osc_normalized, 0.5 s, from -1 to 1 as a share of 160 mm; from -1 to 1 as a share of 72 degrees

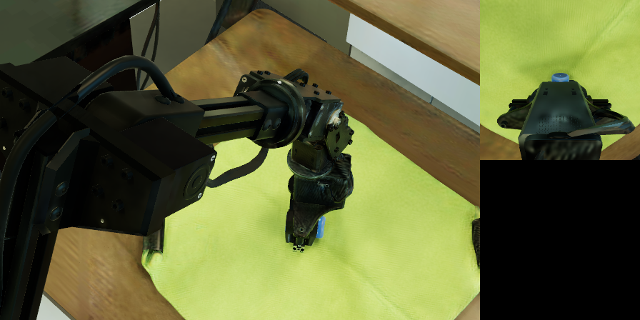R 356 44 16, 0 -1 -100, -80 -59 0, 20. Camera 35 -200 622, 43 44 -79, 72 -70 0

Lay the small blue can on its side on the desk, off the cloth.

[-0.020, 0.063, 0.117, -0.001, 0.004, 0.005, 0.56]
